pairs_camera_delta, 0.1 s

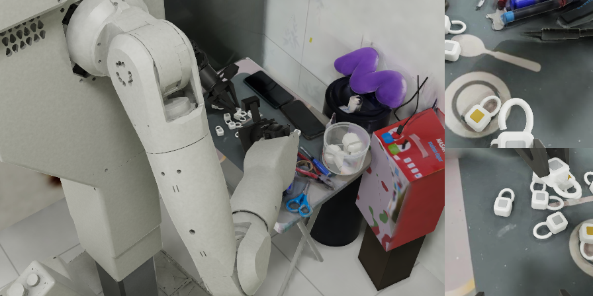R 66 -40 1763, -34 -11 93, 90 -32 30, 39. L 35 -114 1853, 66 74 12, -53 58 -61, 18. Base. Head 0 63. Camera 1381, 0 -68 -74

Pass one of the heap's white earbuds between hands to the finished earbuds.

R: grip=+1 | L: position x=-2 y=+13 z=-12 rotation rx=-0.7 ry=+6.7 rz=+5.1 grip=-4 | base forward=+0 left=+0 turn_left=+0.0
